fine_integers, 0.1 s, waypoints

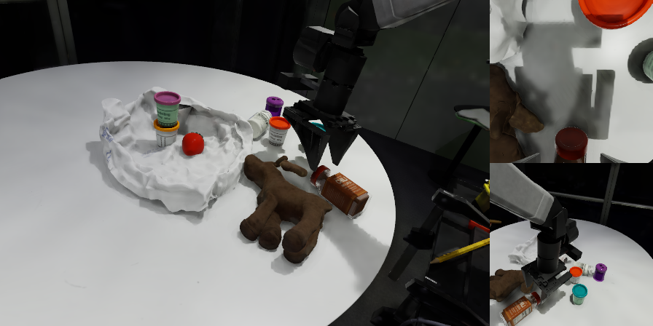R 342 -17 56, 5 13 -99, -24 -96 -14, 70. Camera 201 482 360, 45 -69 -56, -78 -61 14
34156,-1674,5578,-29823,3621,-478,6986

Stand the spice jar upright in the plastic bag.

34559,-1495,3255,-29884,3553,-82,7036
